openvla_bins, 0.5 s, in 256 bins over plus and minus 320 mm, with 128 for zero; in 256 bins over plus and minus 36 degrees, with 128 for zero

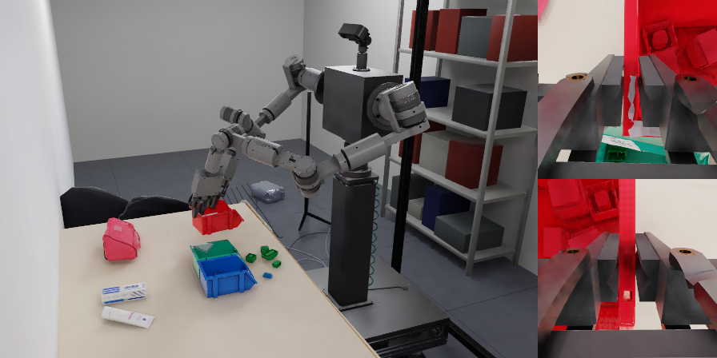R -220 96 1885, -36 93 9, -50 -28 82, 10. L -260 124 1783, -30 71 64, 87 -8 49, 10. Camera 896, 0 -94 -34

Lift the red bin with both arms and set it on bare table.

133 127 137 128 128 128 0 133 127 137 128 128 128 0
